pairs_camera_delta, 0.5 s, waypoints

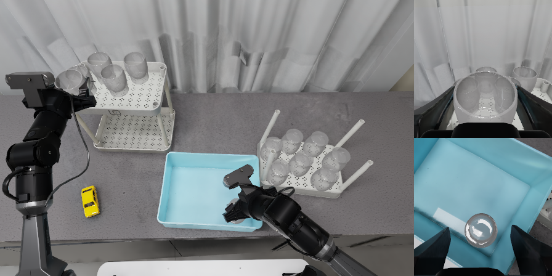R 99 183 710, -20 12 97, 88 -41 24, 74. L -340 -140 619, -3 -75 67, 100 -2 3, 69. Camera 852, 0 -52 -85

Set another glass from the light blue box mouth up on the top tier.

R: position x=-2 y=+30 z=+60 rotation rx=-7.7 ry=+3.9 rz=-1.0 grip=-1 | L: position x=+4 y=-12 z=+84 rotation rx=-3.0 ry=+1.5 rz=+0.6 grip=-10
